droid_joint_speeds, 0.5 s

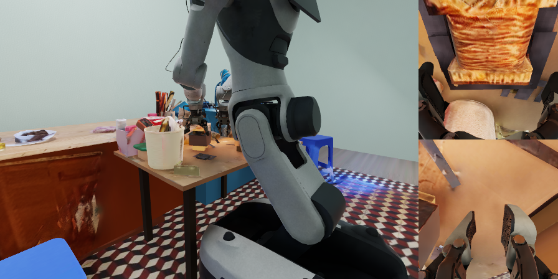R joints -22 -52 -27 -96 103 39 -44, 281 -182 81, 8 -7 -99, -74 -67 -1, 31. L joints 59 -91 -38 -67 76 -17 -73, 339 -16 96, 6 -10 -99, -90 -44 -1, 115. Camera -515 811 352, 66 -71 -23, -74 -68 0

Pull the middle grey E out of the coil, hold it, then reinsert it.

[0.09, -0.07, -0.11, 0.32, -0.35, 0.08, 0.39, 0.73, 0.08, 0.13, -0.03, -0.28, -0.05, -0.01, -0.05, 0.04]
